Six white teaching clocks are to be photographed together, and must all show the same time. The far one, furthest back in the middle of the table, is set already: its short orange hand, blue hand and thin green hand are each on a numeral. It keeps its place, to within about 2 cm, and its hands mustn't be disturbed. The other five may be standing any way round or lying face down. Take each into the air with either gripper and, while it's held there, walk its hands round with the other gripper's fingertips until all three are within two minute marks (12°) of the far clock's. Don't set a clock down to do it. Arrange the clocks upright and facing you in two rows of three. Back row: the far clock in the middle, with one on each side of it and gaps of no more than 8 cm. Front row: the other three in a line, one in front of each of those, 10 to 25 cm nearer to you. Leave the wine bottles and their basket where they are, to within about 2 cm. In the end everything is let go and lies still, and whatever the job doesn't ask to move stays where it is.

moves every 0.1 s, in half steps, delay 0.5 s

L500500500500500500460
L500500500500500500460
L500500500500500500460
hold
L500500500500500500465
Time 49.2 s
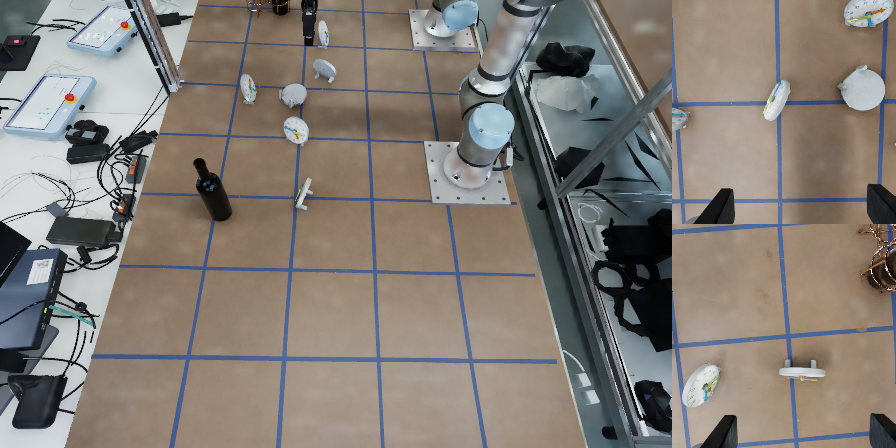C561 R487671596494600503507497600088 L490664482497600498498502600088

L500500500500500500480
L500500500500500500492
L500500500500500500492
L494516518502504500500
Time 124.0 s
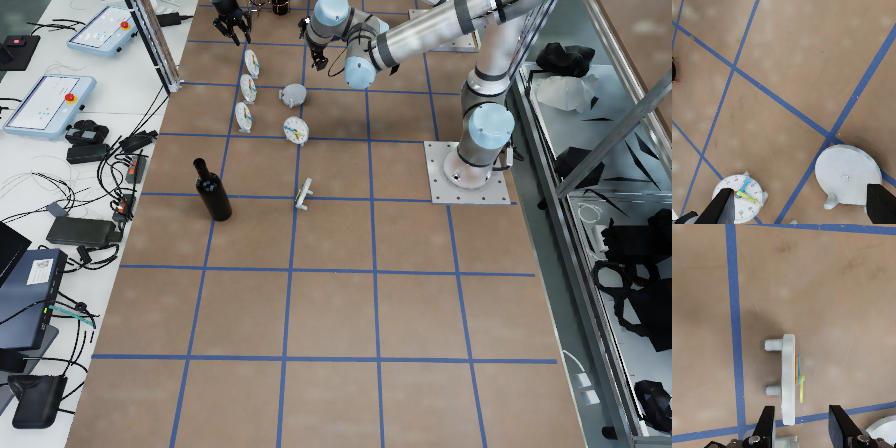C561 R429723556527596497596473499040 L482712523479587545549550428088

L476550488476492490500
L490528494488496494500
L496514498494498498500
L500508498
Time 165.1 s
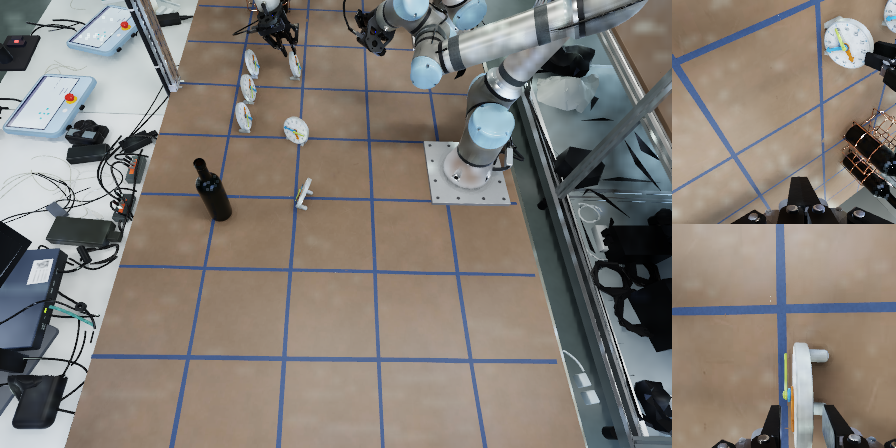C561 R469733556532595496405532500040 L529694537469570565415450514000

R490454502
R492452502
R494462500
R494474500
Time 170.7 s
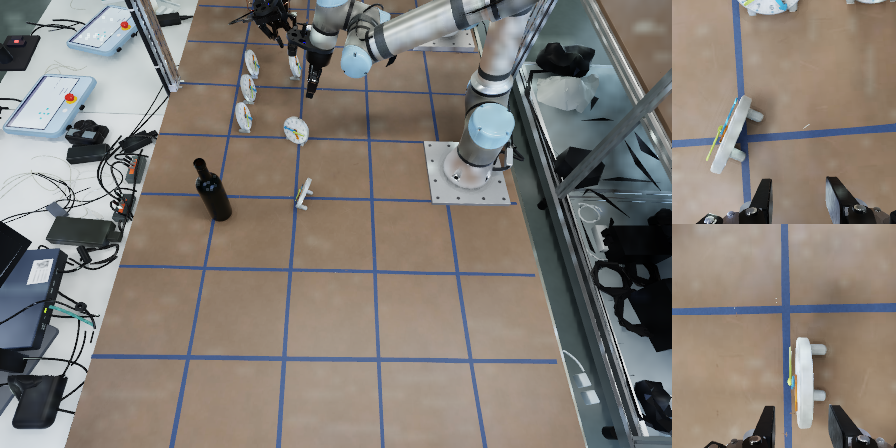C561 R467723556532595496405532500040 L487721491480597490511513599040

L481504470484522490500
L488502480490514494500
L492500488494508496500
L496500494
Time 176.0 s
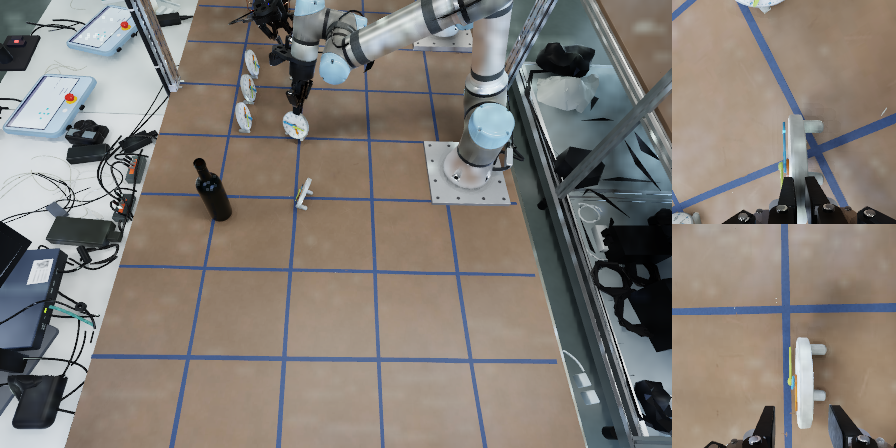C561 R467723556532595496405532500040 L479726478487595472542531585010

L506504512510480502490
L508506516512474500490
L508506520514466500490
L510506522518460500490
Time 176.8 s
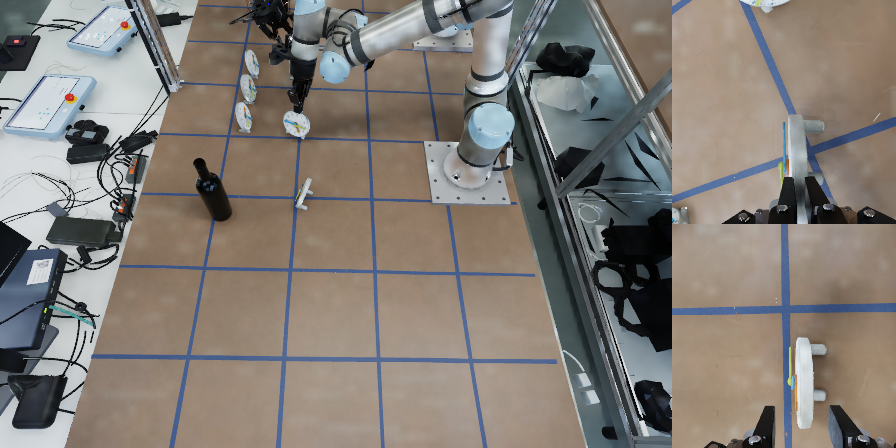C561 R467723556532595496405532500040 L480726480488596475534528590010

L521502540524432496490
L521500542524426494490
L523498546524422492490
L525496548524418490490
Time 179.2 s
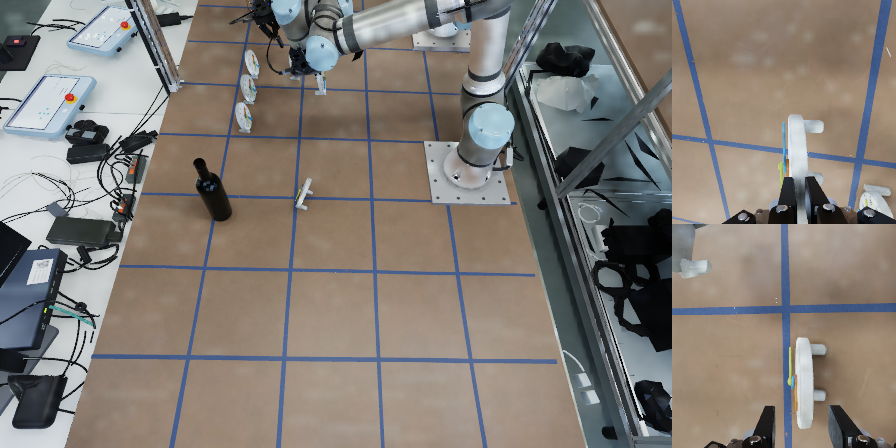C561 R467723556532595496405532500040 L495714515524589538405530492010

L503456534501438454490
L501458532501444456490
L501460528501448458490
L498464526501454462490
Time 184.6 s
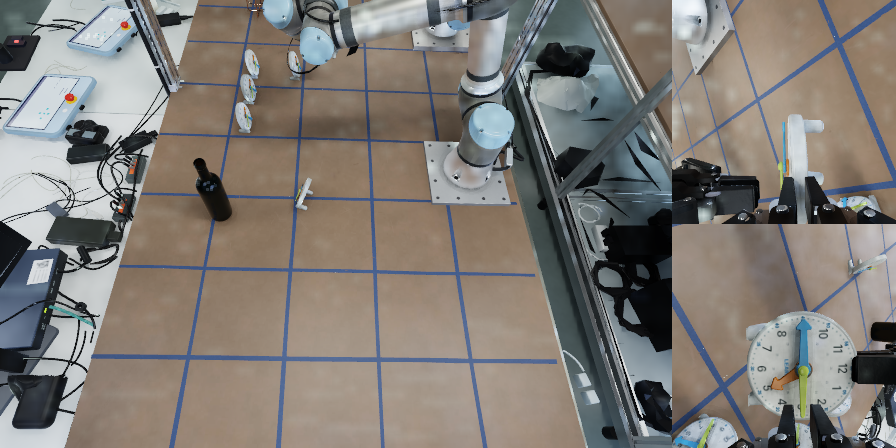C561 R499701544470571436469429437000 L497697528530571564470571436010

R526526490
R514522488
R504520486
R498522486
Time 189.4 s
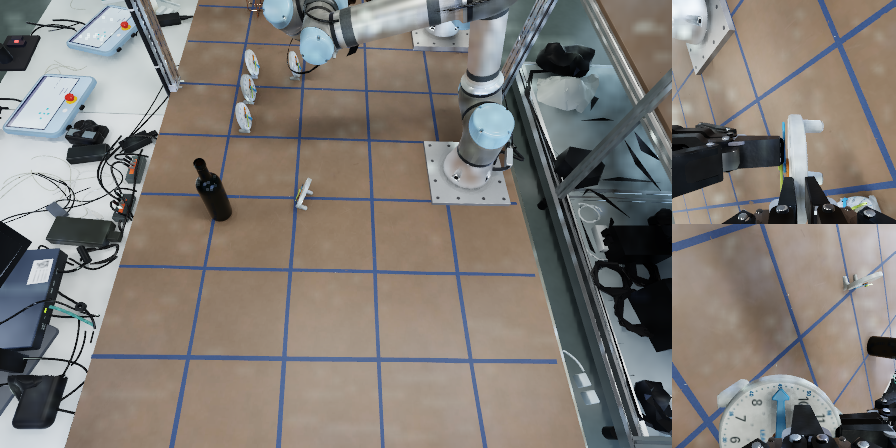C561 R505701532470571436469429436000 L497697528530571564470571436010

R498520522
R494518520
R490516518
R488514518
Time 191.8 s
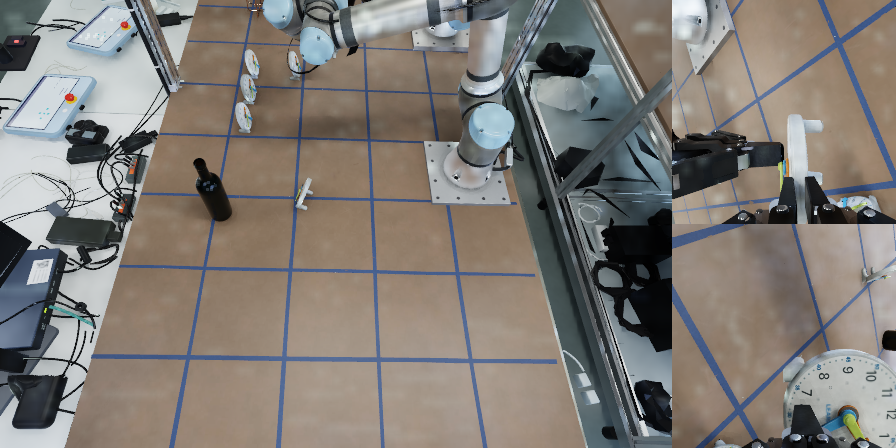C561 R504709542470571436469429436000 L497697528530571564470571436010

hold
R490494498
R480490498
R468484497
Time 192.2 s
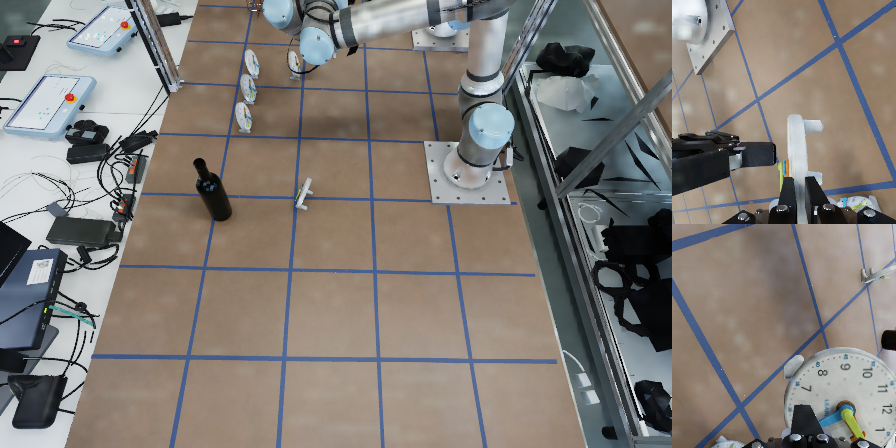C561 R505708543470571436469429436000 L497697528530571564470571436010

R460480497
R458480495
R456478495
R456478495
R458480495
R466488495
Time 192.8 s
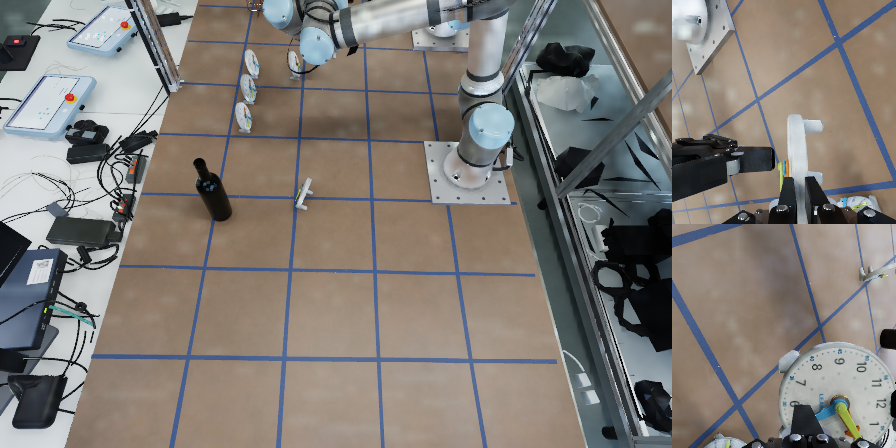C561 R502706543470571436469429436000 L497697528530571564470571436010

R476496492
R484504490
R490508490
R492508490
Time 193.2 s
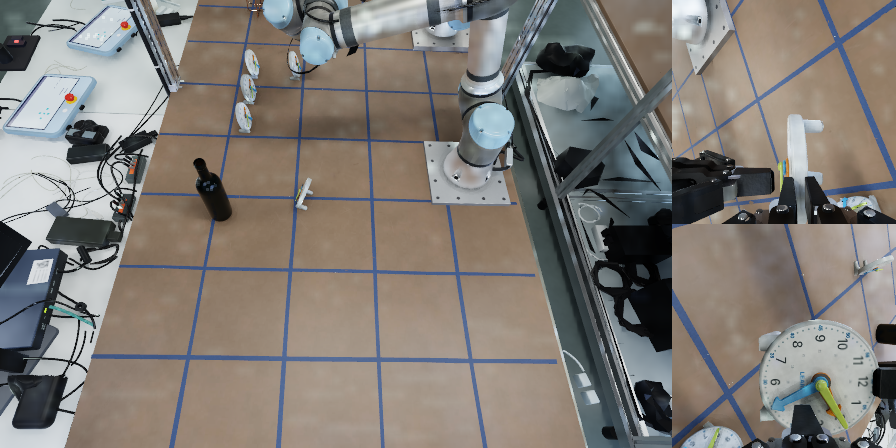C561 R497703543470570436469429436000 L497697528530571564470571436010

R494506492
R500500488
R504494484
R504488478
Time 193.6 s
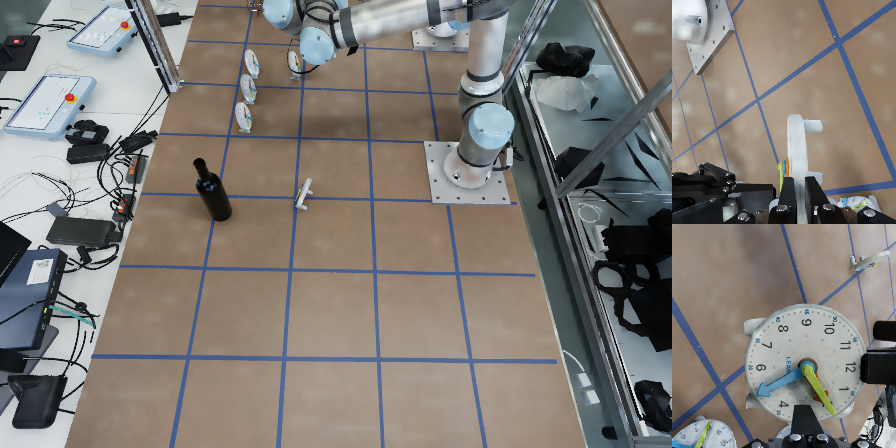C561 R494703542470570436469429436000 L497697528530571564470571436010

R502482474
R503478472
R505476472
R509478472
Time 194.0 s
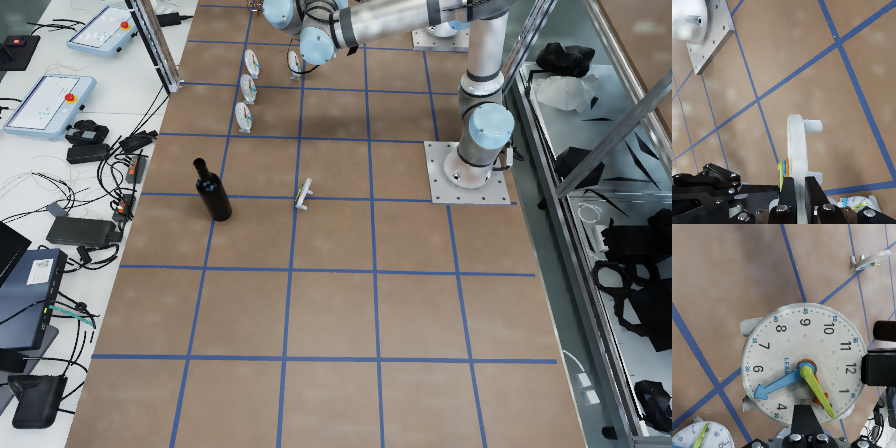C561 R494703541470571436469429436000 L497697528530571564470571436010

R513480472
R519484472
R522486474
R526490478
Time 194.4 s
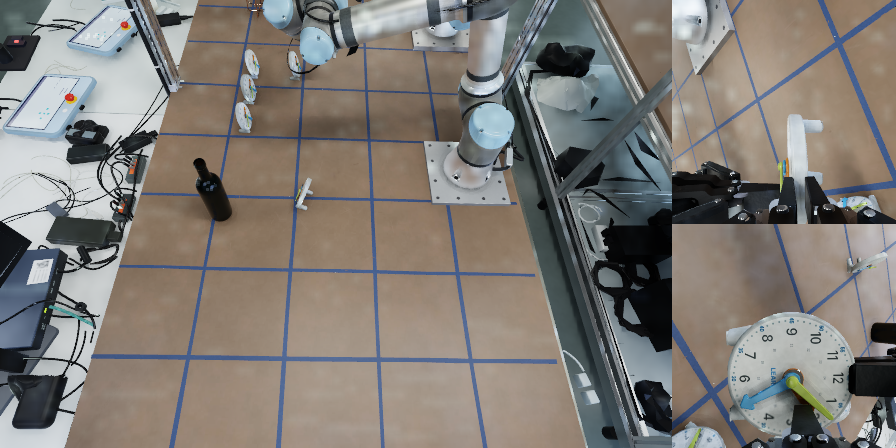C561 R495701538470571436469429436000 L497697528530571564470571436010

R530494479
R534502485
R534506487
R534510493
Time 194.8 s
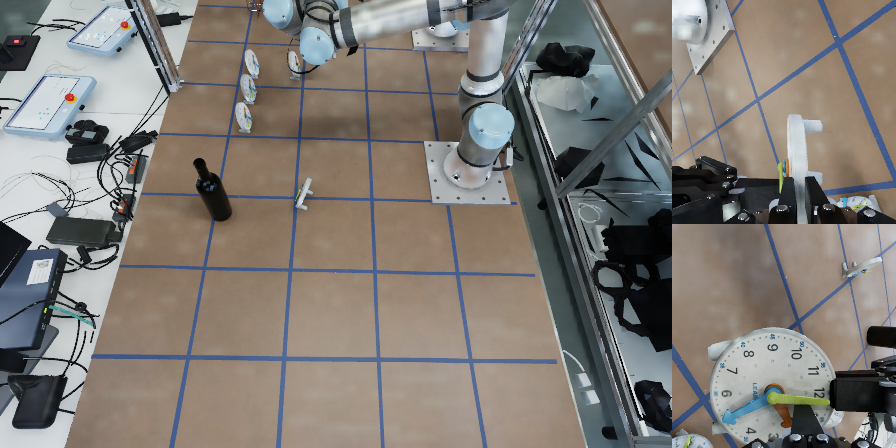C561 R497699535470571436469429436000 L497697528530571564470571436010

R534514497
R532518503
R530520507
R528522509
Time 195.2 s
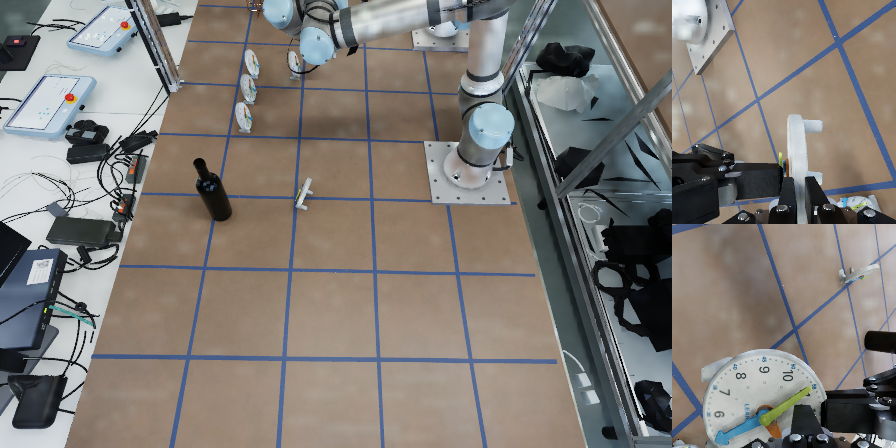C561 R501699532470571436469429436000 L497697528530571564470571436010

R528522511
R522518510
R518516508
R514512506
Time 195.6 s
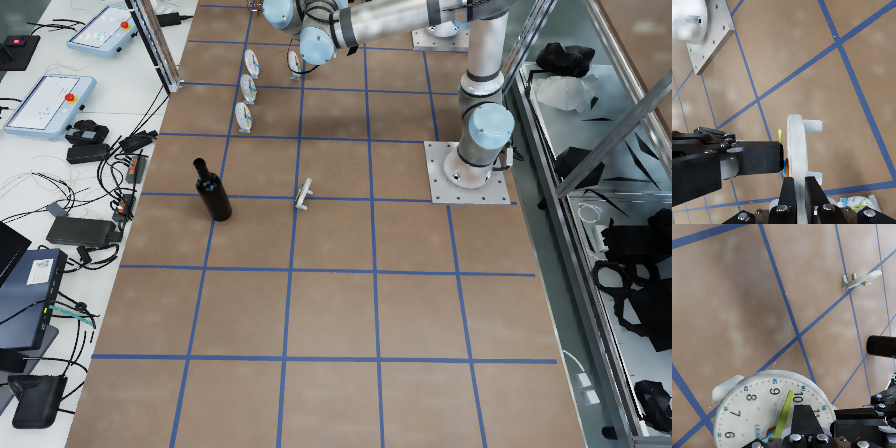C561 R504700532470571436469429436000 L497697528530571564470571436010

R510508504
R506502504
R504498502
R504492506
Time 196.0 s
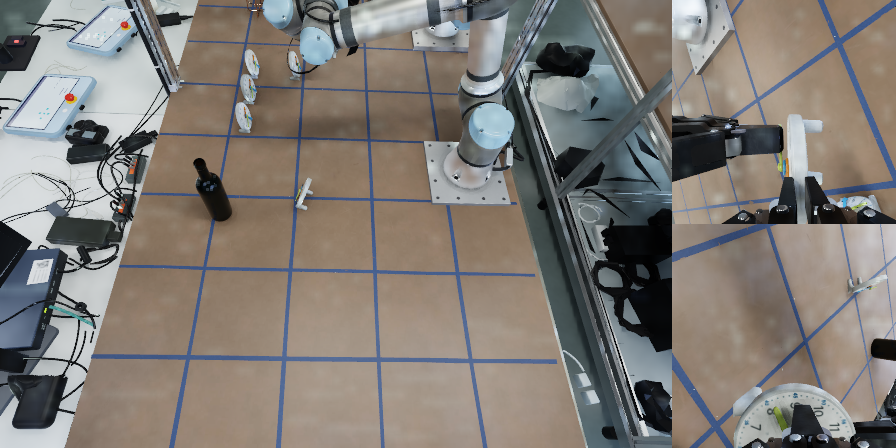C561 R508703534470571436469429436000 L497697528530571564470571436010

R506488508
R496486514
R484486520
R474488524
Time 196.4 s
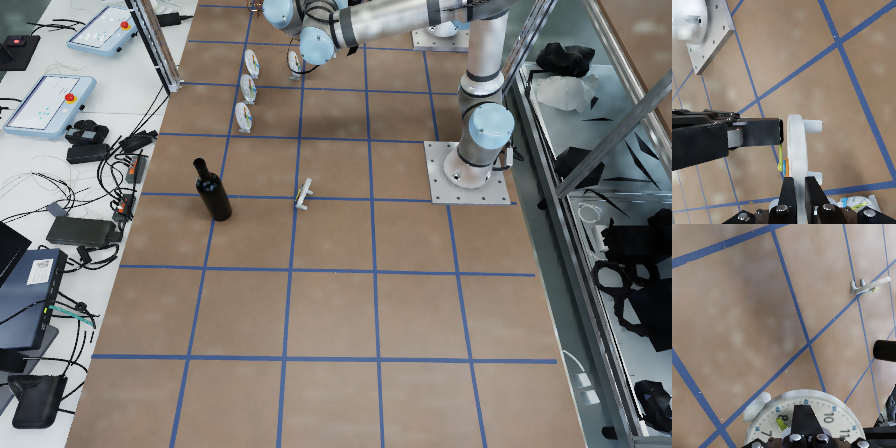C561 R509704534470571436469429436000 L497697528530571564470571436010

R466488525
R464488525
R466490523
R470492521
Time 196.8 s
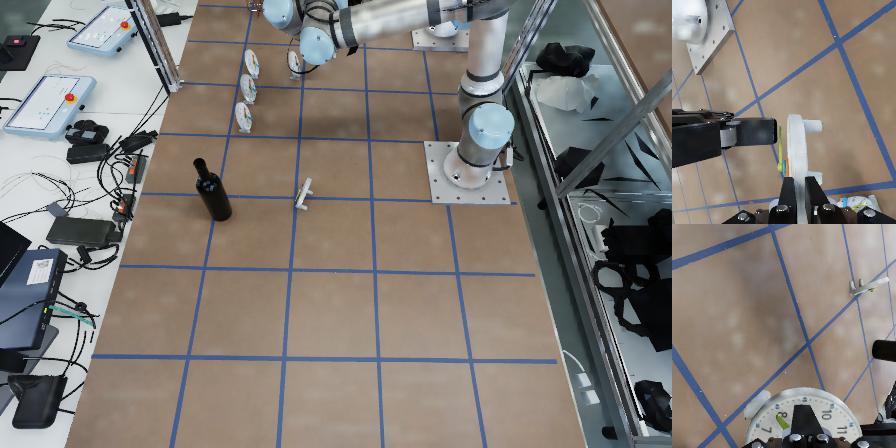C561 R509702535470571436469429436000 L497697528530571564470571436010

R472494519
R474494516
R476494516
R478496514
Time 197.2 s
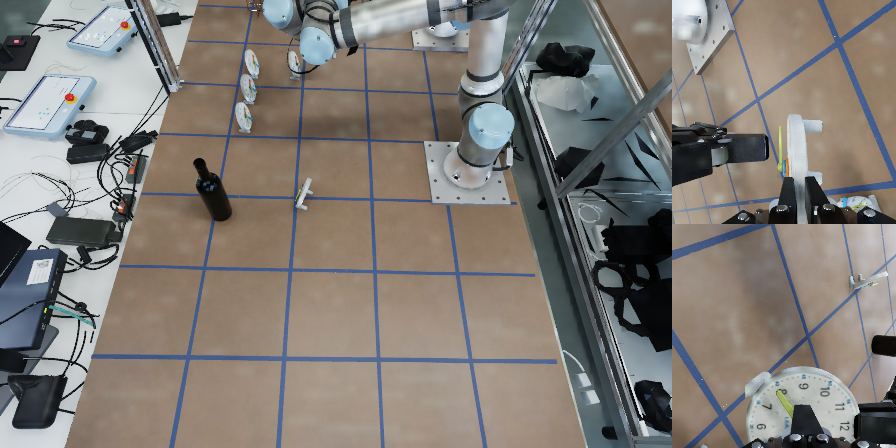C561 R505701538470571436469429436000 L497697528530571564470571436010

R480496512
R480496512
R482496510
R484498510
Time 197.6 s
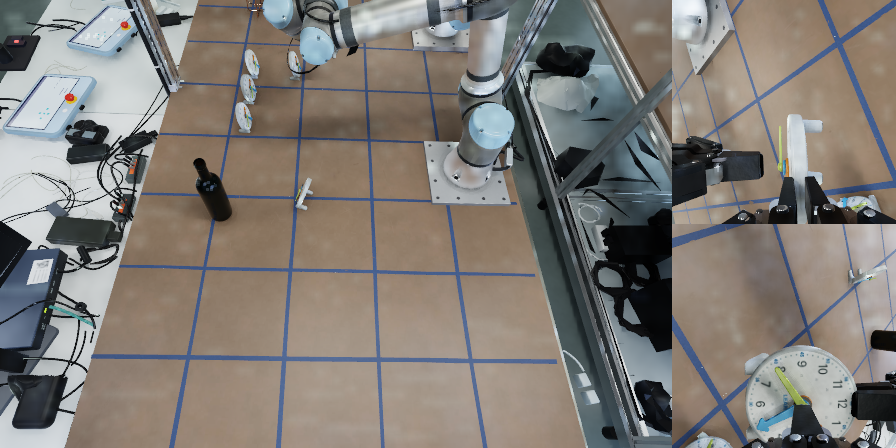C561 R502700540470571436469429436000 L497697528530571564470571436010

R486498508
R486498508
R488498506
R488498506
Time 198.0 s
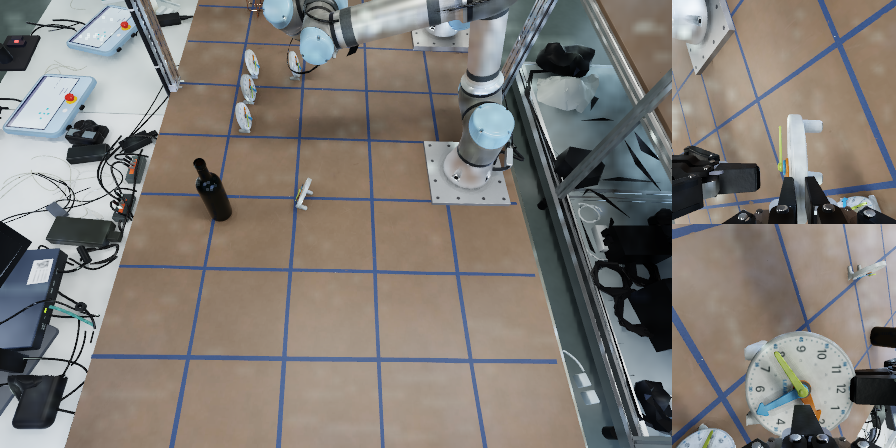C561 R500699542470571436469429436000 L497697528530571564470571436010

R490498506
R490500504
R490500504
R492500504
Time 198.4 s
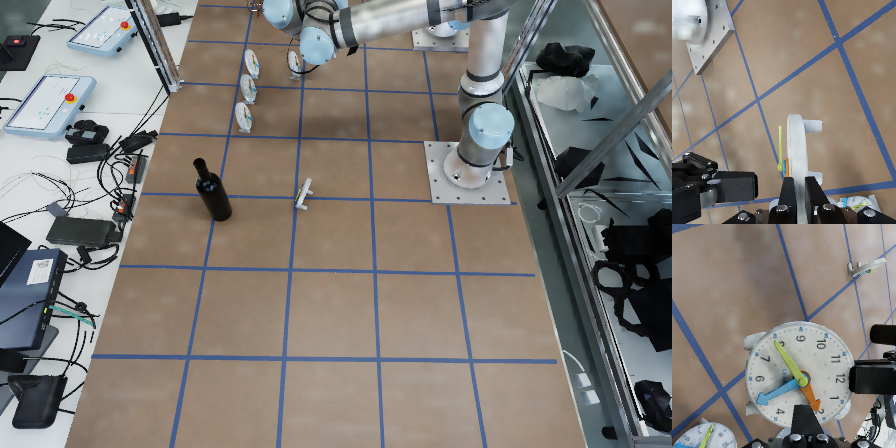C561 R499699543470571436469429436000 L497697528530571564470571436010

R492500504
R492498504
R492498504
R490498504
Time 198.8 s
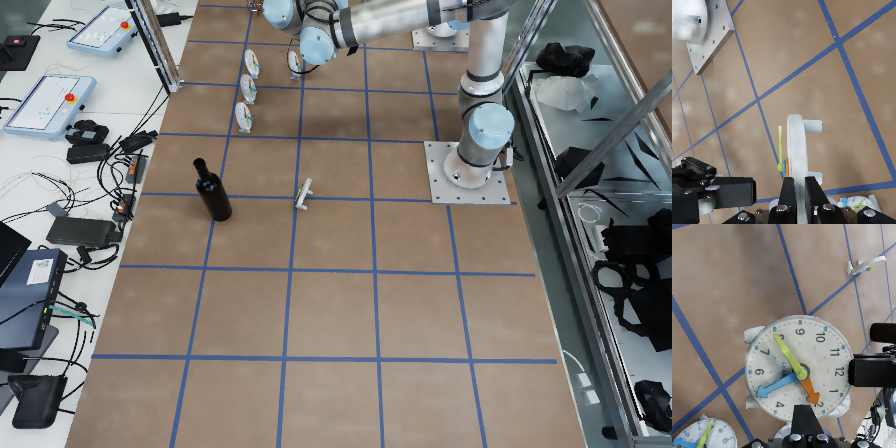C561 R498699544470571436469429436000 L497697528530571564470571436010

R490500504
R490500504
R492500504
R494500502
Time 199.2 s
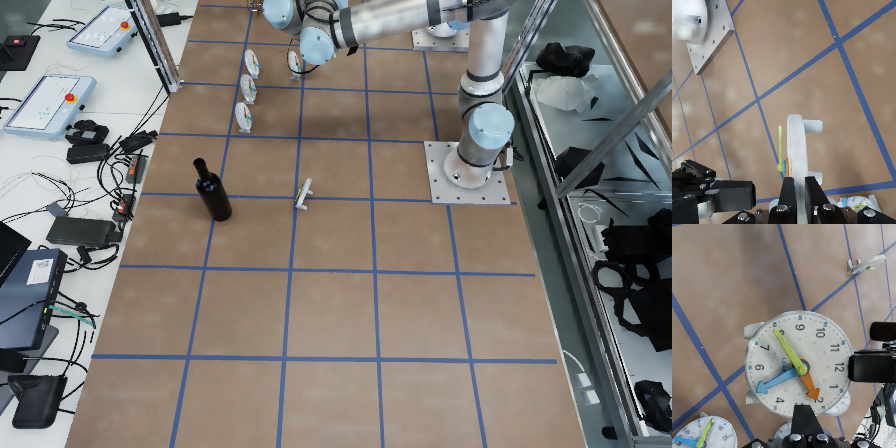C561 R497698544470571436469429436000 L497697528530571564470571436010

hold
hold
hold
L498504496500502502490
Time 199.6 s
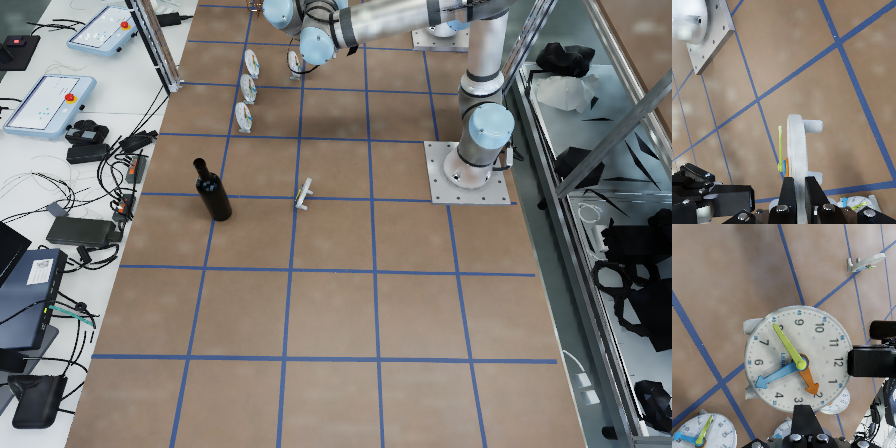C561 R496698545470571436469429436000 L497697528530571564470571436010

L492514486496510508490
L481532472492524516490
L467552453486538526490
L453572433483554534490
L440586415479570540490
L430596399477582542490
L420602385475592542490
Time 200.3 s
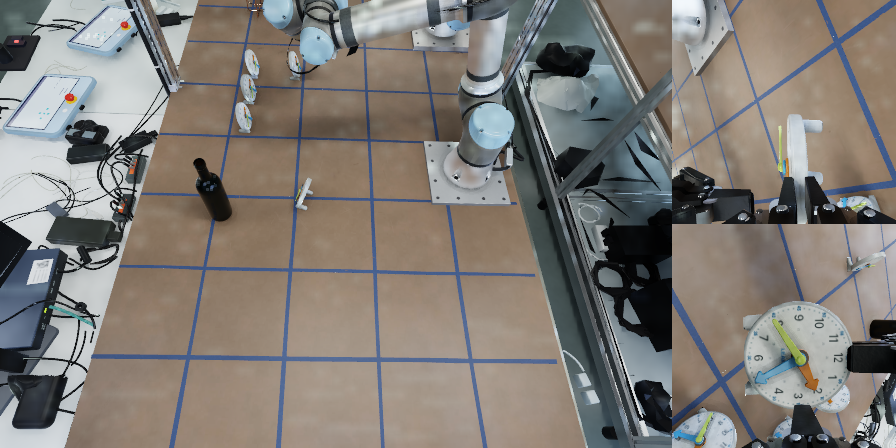C561 R495698545470571436469429436000 L496698527530572563468570436010

L414602376473598541490
L410598370473602537490
L410590372473600531490
L412580378474596524490
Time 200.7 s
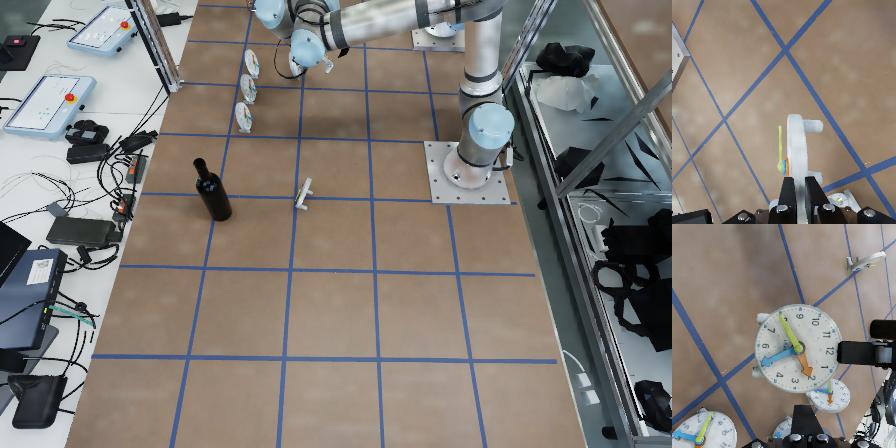C561 R495698545470571436469429436000 L491707519532581550444558442010

L420566391476586518490
L432552409480572512490
L449538433484552508490
L465524457490534504490
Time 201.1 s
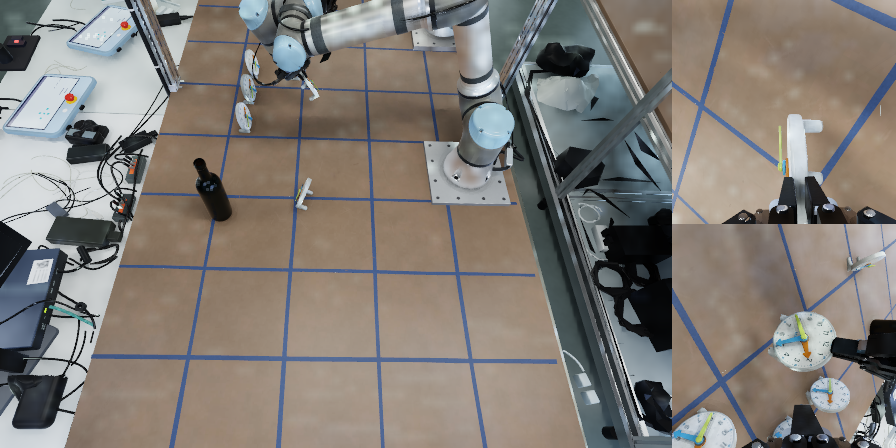C561 R495698545470571436469429436000 L481719504533591526416541465010

L480514474494520502490
L488508486498510500490
L494504494
L496502498
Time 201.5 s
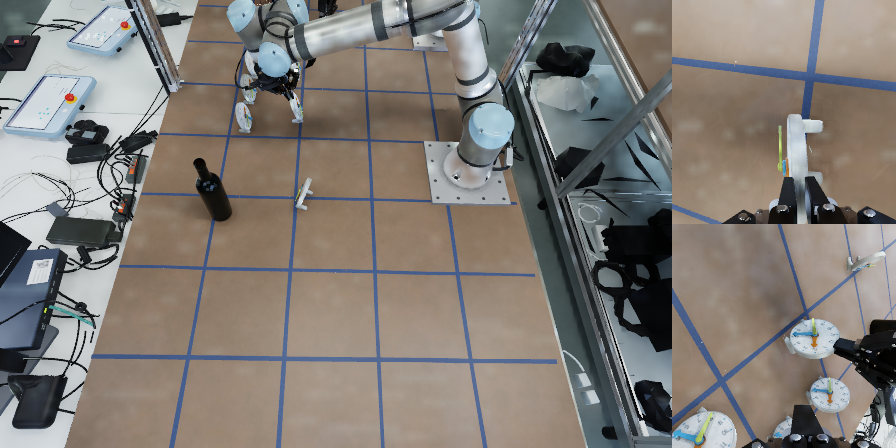C561 R495698545470571436469429436000 L472726492532595506406532493010

hold
L500510498
L500524498
L500532498
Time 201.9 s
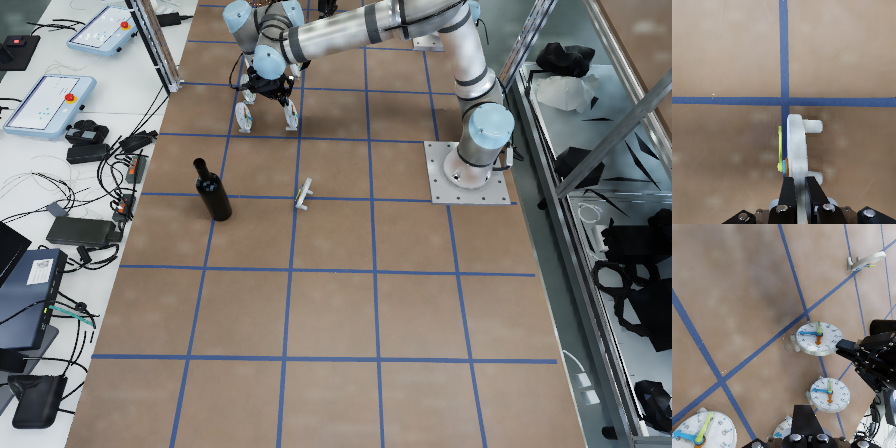C561 R495698545470571436469429436000 L469728489531595501405531500010

L502530500
L502522500
L502514500
L502508500
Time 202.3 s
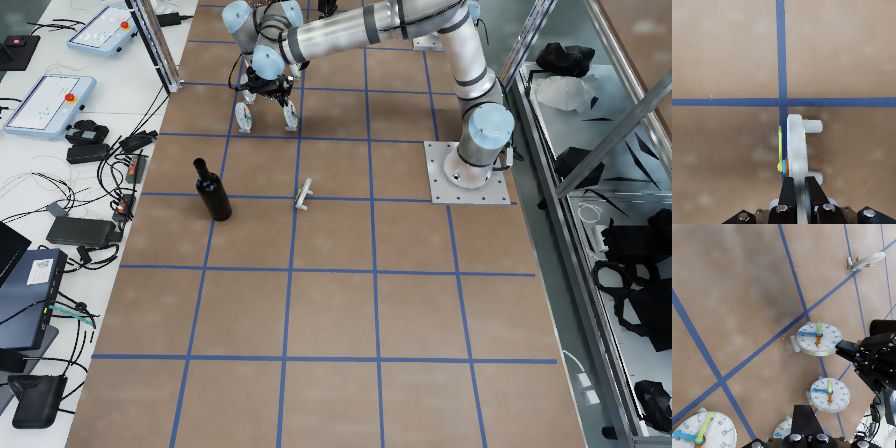C561 R495698545470571436469429436000 L469729489532595501405532500010

L502504500
hold
hold
hold
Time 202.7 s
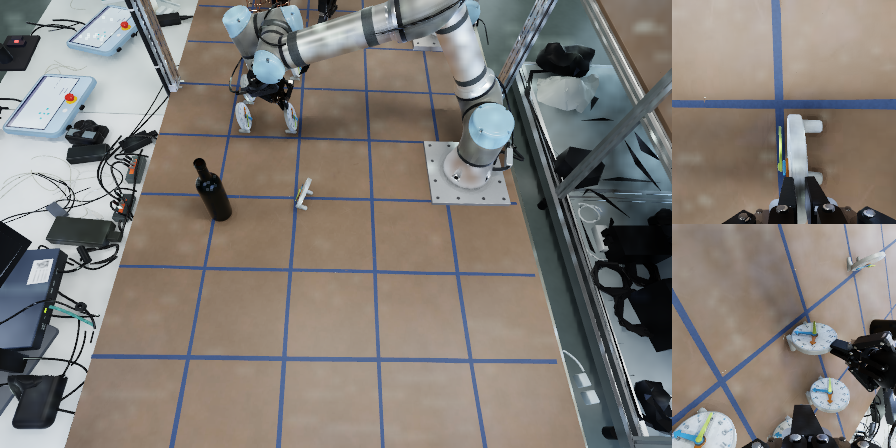C561 R495698545470571436469429436000 L469732489532595501405532500010

L500498500500500500530
L498498500500500500530
L498496500500500500530
L498496500500500500530
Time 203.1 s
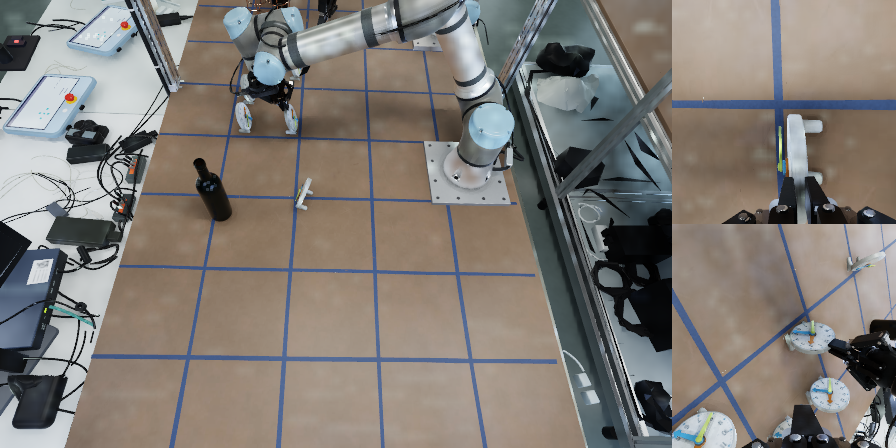C561 R495698545470571436469429436000 L469732488532595501405532500010

L498492500500500500521
L496490500500500500505
L494480500
L492472500
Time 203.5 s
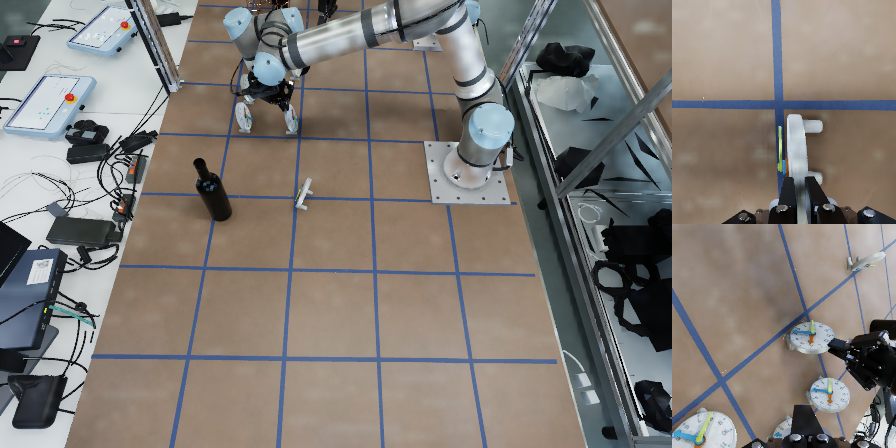C561 R495698545470571436469429436000 L469733488532595501405532500019

L490466500
L492460500
L492456500
L494454500
